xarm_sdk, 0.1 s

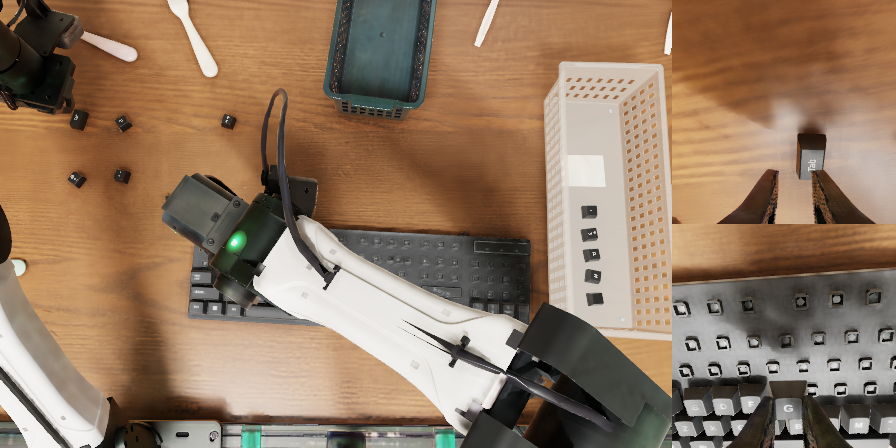R 221 78 61, 8 4 -100, -11 -99 -5, 14. L 439 391 43, 2 2 -100, -22 -98 -2, 19. Camera 133 3 719, 21 2 -98, 1 -100 -2
right.set_servo_cartesian([220.9, 77.9, 60.6, -177.3, -4.5, -6.3])
right.set_gripper_position(132)
left.set_servo_cartesian([438.9, 391.1, 42.9, -178.8, -0.7, -12.6])
left.set_gripper_position(173)

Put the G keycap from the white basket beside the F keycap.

right.set_servo_cartesian([220.7, 77.6, 60.4, -177.3, -4.5, -6.3])
right.set_gripper_position(74)
left.set_servo_cartesian([438.9, 390.4, 43.7, -178.8, -1.0, -12.7])
left.set_gripper_position(174)
